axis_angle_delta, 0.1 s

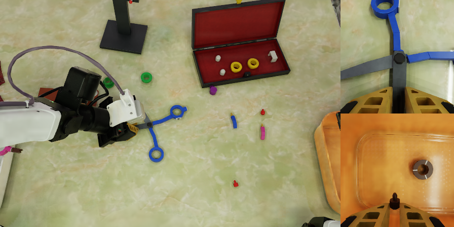R 225 -433 79, -2 -29 -96, -100 -2 3, 9. L 287 66 15, 15 -69 -71, -98 -22 1, 12. Camera 2 3 707, 42 -4 -91, -2 -100 4

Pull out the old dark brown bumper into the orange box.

right position: 0.9 -1.5 -1.6; rotation: -0.67 -0.29 -0.68 3.8; gripper: 0.0
left position: 0.0 0.0 0.0; gripper: 0.0
